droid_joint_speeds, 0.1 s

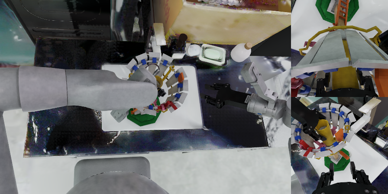R joints 126 109 -121 -109 56 32 62, 367 -310 221, 43 71 -56, 80 -58 -11, 36. L joints -107 6 103 -94 36 -36 -44, 412 -143 165, 35 -36 -87, 73 68 1, 59. Camera 138 10 881, 30 -15 -94, -5 -99 15

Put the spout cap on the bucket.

[0.00, 0.00, 0.00, 0.00, 0.00, 0.00, 0.00, 0.49, -0.03, 0.02, -0.02, -0.02, -0.01, 0.00, -0.01, 0.07]
